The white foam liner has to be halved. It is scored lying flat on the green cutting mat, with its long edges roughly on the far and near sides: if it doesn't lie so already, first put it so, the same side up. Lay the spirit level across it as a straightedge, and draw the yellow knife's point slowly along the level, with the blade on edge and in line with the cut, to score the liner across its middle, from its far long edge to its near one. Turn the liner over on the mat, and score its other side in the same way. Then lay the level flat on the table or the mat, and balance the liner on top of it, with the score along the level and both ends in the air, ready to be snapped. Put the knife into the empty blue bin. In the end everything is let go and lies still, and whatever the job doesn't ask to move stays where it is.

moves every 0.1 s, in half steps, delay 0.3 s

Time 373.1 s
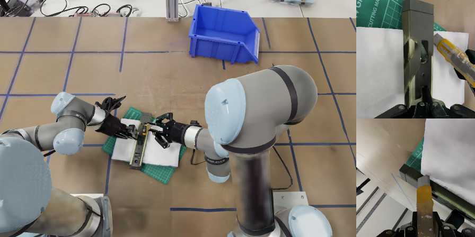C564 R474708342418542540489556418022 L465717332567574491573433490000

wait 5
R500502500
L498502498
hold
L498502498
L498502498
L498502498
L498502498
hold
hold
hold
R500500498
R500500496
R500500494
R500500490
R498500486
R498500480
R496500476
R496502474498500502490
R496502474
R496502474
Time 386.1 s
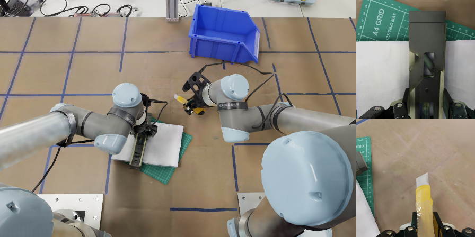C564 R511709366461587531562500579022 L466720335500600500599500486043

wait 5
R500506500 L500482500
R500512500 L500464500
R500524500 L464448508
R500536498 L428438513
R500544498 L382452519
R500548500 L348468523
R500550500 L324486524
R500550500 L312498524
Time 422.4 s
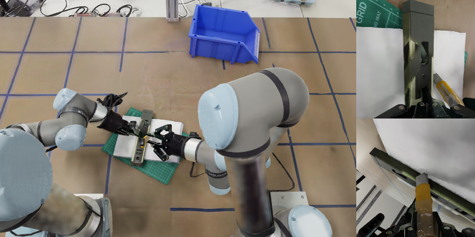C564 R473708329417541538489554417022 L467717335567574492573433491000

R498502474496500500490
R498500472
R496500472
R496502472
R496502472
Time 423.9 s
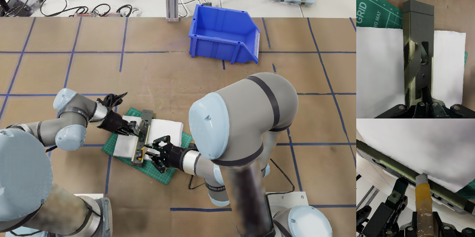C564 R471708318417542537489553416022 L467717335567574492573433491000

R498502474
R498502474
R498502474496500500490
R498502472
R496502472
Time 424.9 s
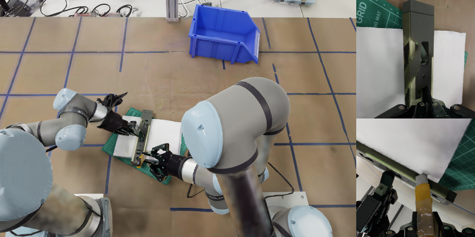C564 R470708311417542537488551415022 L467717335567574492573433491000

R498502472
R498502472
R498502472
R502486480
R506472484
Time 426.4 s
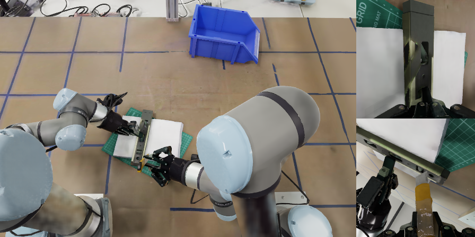C564 R473699306417543537489551415022 L467717335567574492573433491000

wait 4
R514490520 L500498498
R528482540 L500494498
R551458576508490496490 L500482498500500504500
R569438607516480492490 L500474500500500506500
R575418621530462484490 L500476502502500516514
R573410621540448480490 L500480506504500524510
R557422595538454482490 L500486506504500522510
R557426597542446480490 L500492508504500526518
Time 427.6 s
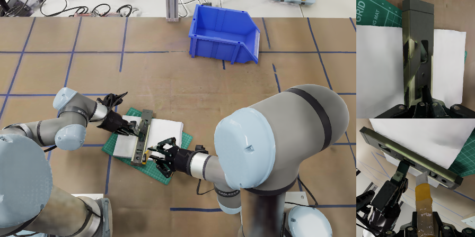C564 R479694316417544534495554416022 L467715335565575491575434491000

R543442572534458486490 L500494506504500520510
R549444586540450482490 L500496508504500524506
R559450609546442478490 L500496508504500528515
R573454633554434474490 L500496508506500532511
R585464657558428473490 L500496510506500536515
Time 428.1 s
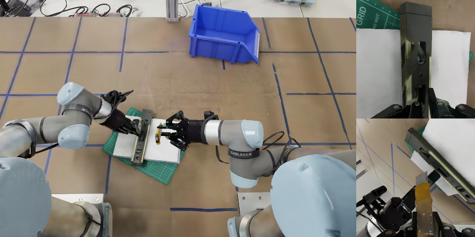C564 R486685329414547522518568429022 L467714335557582492581443489012

R592472673562424471490 L500496510506500538515
R600478685562420471490 L500496510506498538519
R606486693564418469490 L500496510506498538515
R608492699564416469490 L502496510508498538519
R608494699564416469490 L502498510506500540515
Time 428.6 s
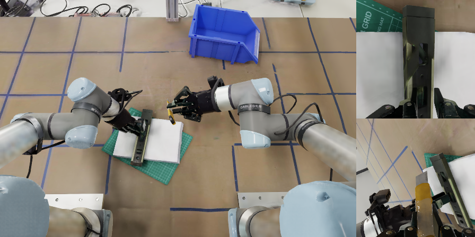C564 R497680350417555507548579461022 L467714336540591494591460488029

R608496697562418469490 L502498510506500540519
R604498693560422469490 L502498510506500540515
R602500691558424469490 L500498510506500540519
R602500689558426469490 L500498508506500540515
R602502689558426469490 L500504508506500534514
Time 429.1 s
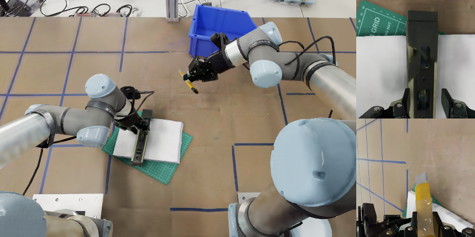C564 R512678380427568494567573513022 L467714337520598497597479487048

R602502689558426471490 L500512506504500528510
R602502689558426471490 L502518504504500518506
R600500691558426469490 L502522504502498510500
R600500691556426469490 L502524504
R600498691556426469490 L500524504
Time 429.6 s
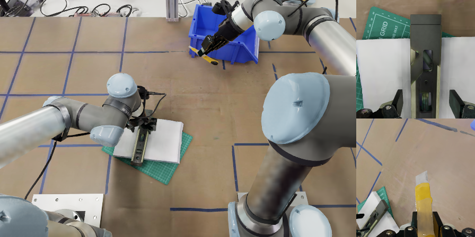C564 R526679406441580492564553555022 L467714338504600499599496487064

R600496691556428471490 L500526502
R600494691556428471490 L500526500
R588494667548438474490 L500522500
R577494645540448478490 L500520500
R555496599528464484490 L500514500500500500460
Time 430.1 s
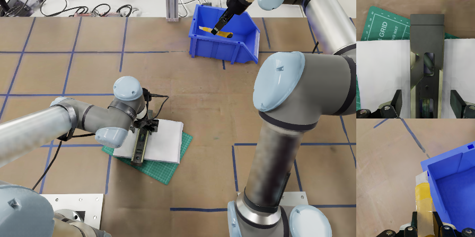C564 R542678438458591499539519590022 L467718339501600500599499487066

R535498562516478490490 L500508500500500500460
R522500534508488494490 L500504500500500500460
R512500516504494498490
R506502508 L500502500500500500460
R504502502 L500500500500500500460
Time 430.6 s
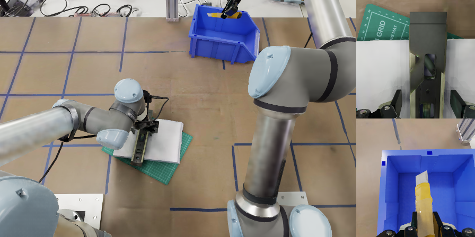C564 R551677455465594506520501598022 L467721339501600500599499487061

L500500500500500500460
L500500500500500500460
hold
hold
hold
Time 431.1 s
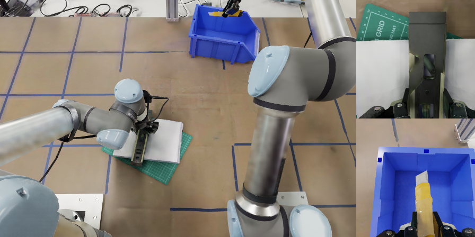C564 R552678456466594507518499598022 L467721339501600500599499487044

hold
hold
hold
hold
R500496500
R500496500
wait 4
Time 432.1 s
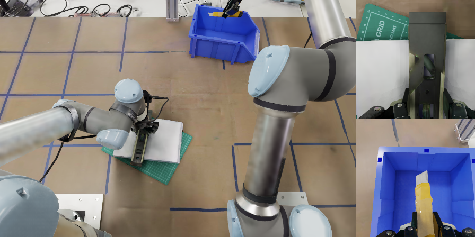C564 R552678456466594507518499598022 L467721339501600500599499487044

hold
R498514504 L500480500
R496530506500502498490 L498462500
R492558512500504498490 L460448506
R490588514498506498490 L420438513
R490610514498506500490 L372452519
R490620512 L336470523
R492628508 L312486524
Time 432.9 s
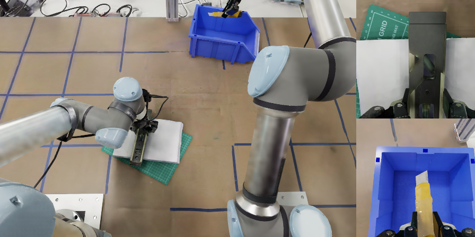C564 R552680457466594508519499598022 L465718339500600500599500487044

R494630506 L300496524
R496632502 L296504524
R496632500 L296510524
R498620500 L336536519
R498610498 L376560515
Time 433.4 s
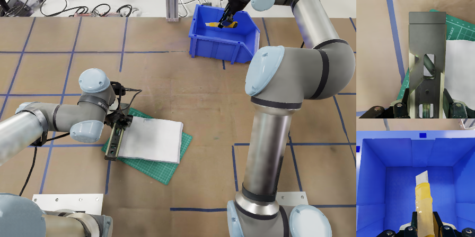C564 R550698459466594508521499598022 L438713343500600500599500487044

R498592498 L424570507
R498576498 L458574504
R498558498 L478560502
R498546498 L490546502
R498532498498502500514 L496530500500500500514
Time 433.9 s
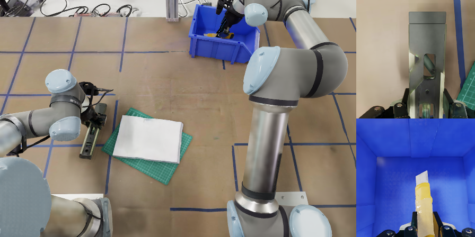C564 R550713459466594508521499598022 L418720345500600500599500487044

R498524498498502500512 L498518500500500500514
R498516498498502500512 L500508500500500500514
R498514498500500500512 L500504500500500502514
R498512498500500500507 L500502502500500502514
R498510498
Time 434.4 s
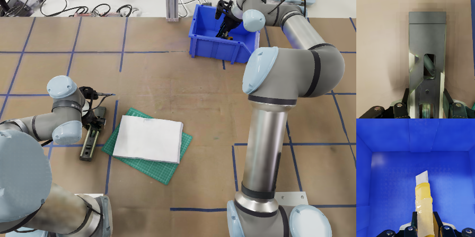C564 R550718459466594508522499598025 L417726345500600500599500487044

R498508498
R500504498
hold
hold
hold
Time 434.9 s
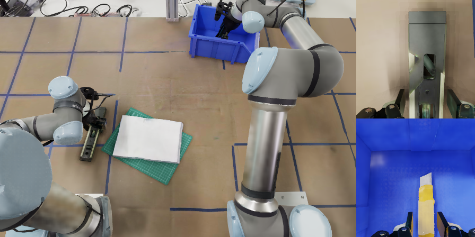C564 R550719459466594508522499598034 L417726345500600500599500487058

hold
R500496502
hold
hold
hold
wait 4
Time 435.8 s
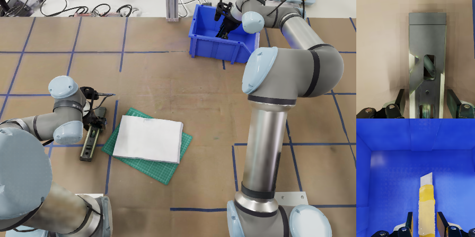C564 R550719459466594508522499598034 L417726345500600500599500487058

hold
R500476500 L500492498
R500450500 L500486498
R500398498 L500474498
R500352500 L500464500
R500320498 L502454500
R500300498 L502448500500500498500
R490312468496510500500 L510446498500500496494
R481328438494518500500 L516444496500500492494
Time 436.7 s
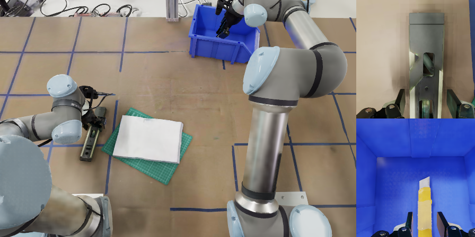C564 R550707459466594508522500598034 L417723345500600500599500487058

R467386392488534500494 L522450494500500490489
R455440354484544500494 L526456492498500490489
R448490328482554500491 L528466492498500488486
R442518311480558500491 L530472490498500488489
R440534303480562500493 L532478490498500488485
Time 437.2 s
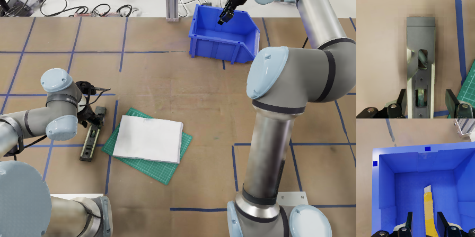C564 R548682451467594508531503595034 L419715344503600500599497487051

R440542299480562502494 L532482490498500488488
R440544297480562502493 L532484490498500488485
R438546295480562502494 L532486490498500488488
R438546295480562502494 L532488490498500488486
R438548295480562500494 L532488490500500488489
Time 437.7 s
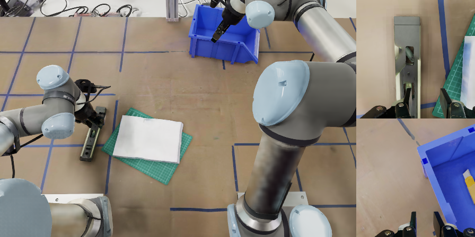C564 R539686422469595508558512580022 L423712343509600498599491487037

R438548297480564500494 L532490490500500488486
R440548297478564500494 L532492490500500488489
R440548297478564500493 L534498488498500488485
R440546297478562502494 L534500488498500488488
R440546297480562502493 L536506488498500488485
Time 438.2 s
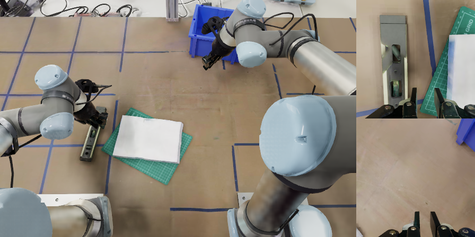C564 R529693392472596507581520556016 L428710341516599498598484487023

R440546297480562502493 L536512488498500488488
R440548297480562500493 L534522490498500488488
R440548297480564500493 L532530490498500490491
R442556307480560500494 L526536492498500492492
R444564317480558500494 L522540494498500494495
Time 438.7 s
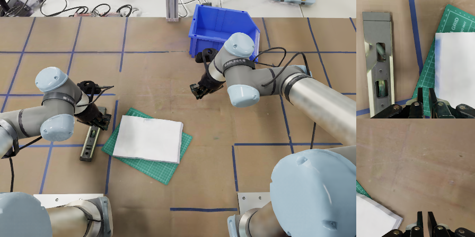C564 R520699362473596506594525524007 L433710340522598498597478487008

R453582354484546502500 L516542494
R461598388488536500500 L514542496
R471594428492522500500 L510538496
R480588456496514500500 L508534498
R488562476498506500500 L504524498
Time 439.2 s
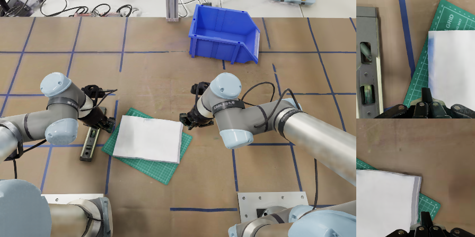C564 R512708337474597504596526496001 L436715339525597497596475488000

R494540486 L502516500
R498522492 L502510500
R498512496 L502506500
R500506496
R500504498
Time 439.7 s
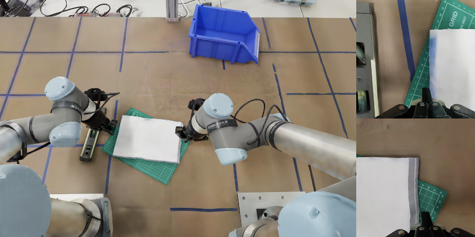C564 R509719330474597504596526488001 L437719339526597497596474488000

R500504498
hold
hold
hold
hold
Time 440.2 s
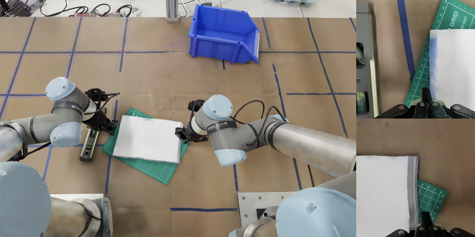C564 R509720330474597504596526488001 L437720339526597497596474488000

hold
R500500500 L498502500
R500504500 L498504500
R500508500 L498508500
R500514500 L498512500
R500516498 L498516500
R500518498 L498518500
R498520498 L500520500
R494520500 L502520500
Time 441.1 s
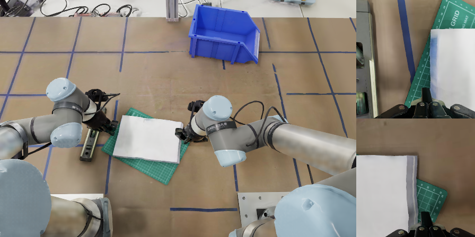C564 R509721330474597504596526488001 L437721339526597496596474488000

R488516500 L508516498
R484512502 L514512498
R480508502 L520508498
R476504506 L524504496
R478502506 L522502498
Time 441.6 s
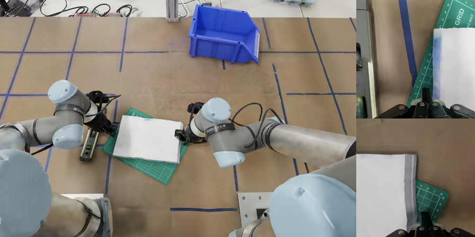C564 R508724329474597503596526488001 L438724339526597497596474488000

R480500504 L520502498
R486500504 L514500498
R492498502 L508500500
R494498502 L504500500
R496498502
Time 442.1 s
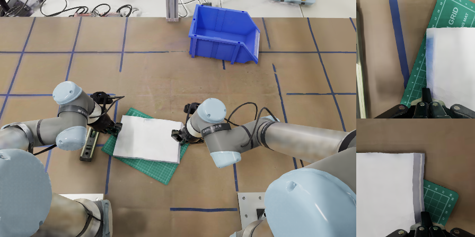C564 R505725330475597503596526488001 L441724338525597496596474488000

R498498502
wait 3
R494484502 L498484500
R490470502 L494468500
R474442504 L478440502
R460416506 L462416506
R426416509 L430418509
R398422513 L402426513
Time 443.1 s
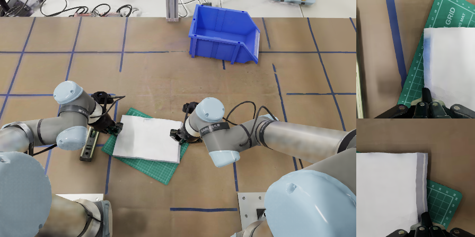C564 R504723330475597503596525488000 L441722338525597496596474488000

R372444517 L374448515
R352464519 L356468517
R342482519 L344482517
R334490520 L338490519
R332496520 L334496518
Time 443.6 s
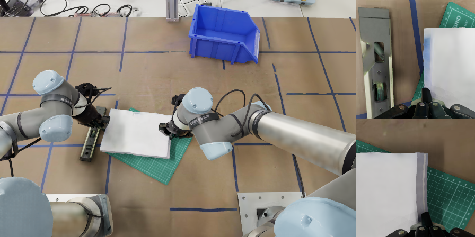C564 R490712332475597504596526488000 L428712340525597497596474488000

R330498520 L332498518
R334504518 L336506517
R338512519 L340512517
R368520515 L370522513
R394528511 L396528509
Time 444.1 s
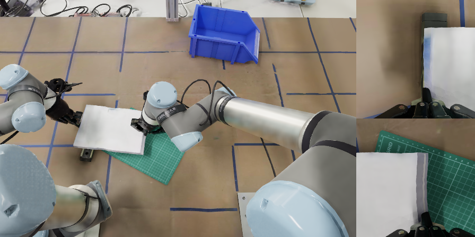C564 R466711336475597504596526488000 L403711344525597497596475488000

R430524507 L434524503
R458516504 L460518502
R476508502 L480512500
R488504502 L490506498
R494500502 L496504498
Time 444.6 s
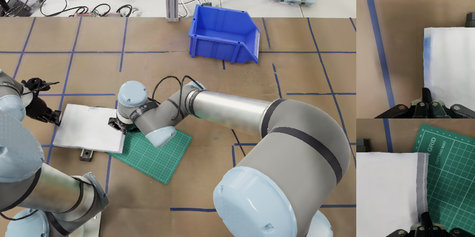C564 R449714337475597503596525488000 L386714346525597497596474488000

R496500502
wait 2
R496506500 L500508498
R496512500 L498514496
R496522498 L498524496
R496530498 L498532494
R496532498 L498532494
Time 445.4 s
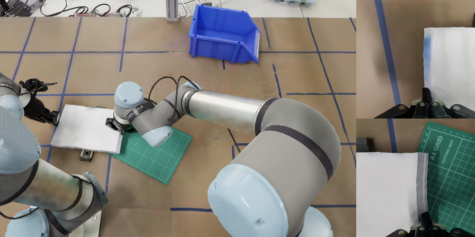C564 R448715338475597504596525488000 L385715346525597497596474488000

R496530498 L500532496
R498524498 L500526496
R498518498 L500520496
R500512498 L502514496
R500508498 L502508496
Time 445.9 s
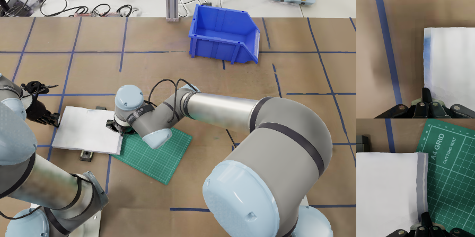C564 R447719338475597504596526488000 L384719346525597497596475488000

R500504500 L502506496
L502504496
L502502496
L502502496
L502502496
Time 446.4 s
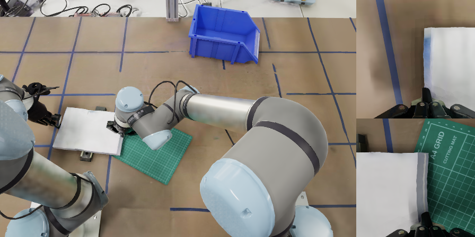C564 R447721337475597504596526488000 L384721346525597497596474488000

hold
R502500500 L498502498
R504500498 L496502498
R518498496 L482498500
R530494496 L470494502
R536458496 L464460504
R538424496 L462426504
R536392496500502500514 L464392502500500500514
R534370494498502500512 L466368502500500500513
R532372494498502500529 L470370502500500500529
R528378496500500500529 L472378502500500500529
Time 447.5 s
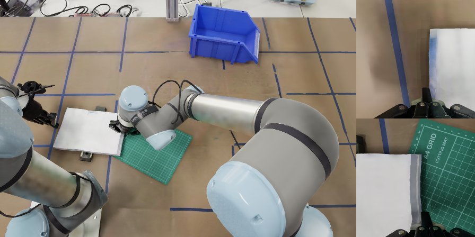C564 R450717337474597504596526488000 L381717346526596496596474488000

R526390498500500500532 L474390500500500500538
R524400498500500500533 L476400500500500500532
R524406498500500500535 L476406500500500500540
R524408498500500500532 L476408500500500502533
R520420498500500500527 L480420500500500502533
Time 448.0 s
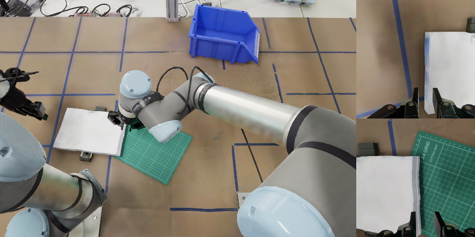C564 R455698336475597503596526487029 L376697347526596497596473488029

R518430498500500500524 L482430500500500502524
R514452498500500500510 L488452500500500502516
R510468500500500500508 L490468498500500500508
R506482500 L494482498
R504490500 L496490498
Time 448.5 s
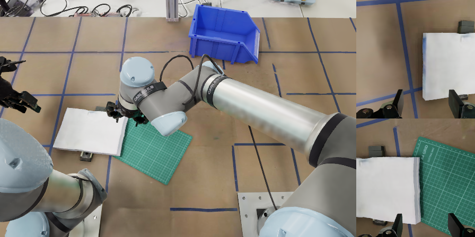C564 R458686336475597503596526487069 L373685347526596497596474488066

R504494500 L496494498
R502496500 L498496500
R502498502
hold
hold
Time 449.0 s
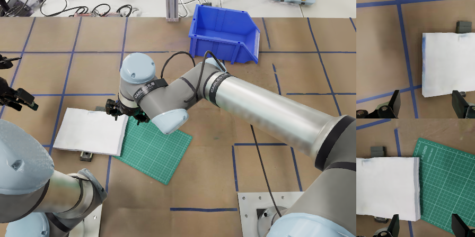C564 R458684336475597503596526487070 L373683347526596496596473488070

hold
hold
hold
hold
hold
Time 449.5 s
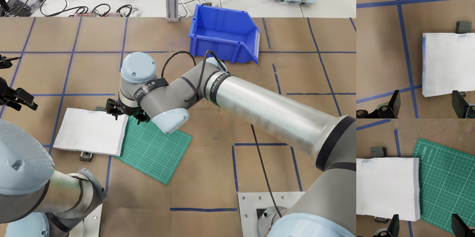C564 R458683336475597503596526487070 L373683347526596497596474488070

hold
hold
hold
hold
hold
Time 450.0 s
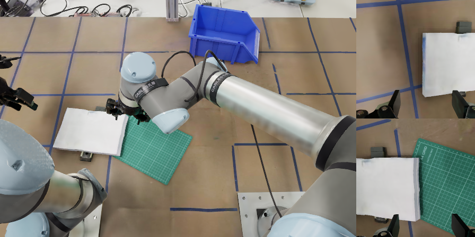C564 R458683336475597503596526487070 L373683347526596497596474488070

hold
hold
hold
hold
hold
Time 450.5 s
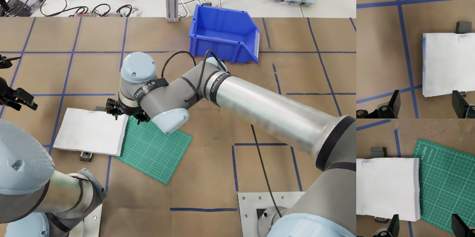C564 R458683336475597503596526487070 L373683347526596497596474488070

done
